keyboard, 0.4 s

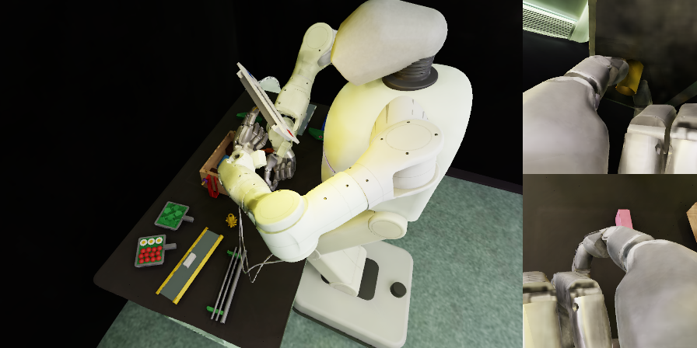R 28 804 622, -46 36 -81, -64 -77 3, 0, tips -24 -95 188, -24 -97 192, -15 -76 100, 4 -80 92, 22 -87 79. L -13 522 714, 46 -78 42, 7 50 86, 13, tips -30 93 190, -30 115 191, -12 79 98, 5 80 91, 24 86 80. Camera 863, 0 76 65, 100 0 0

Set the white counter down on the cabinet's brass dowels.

L> a2 r1 w7 l1 x13
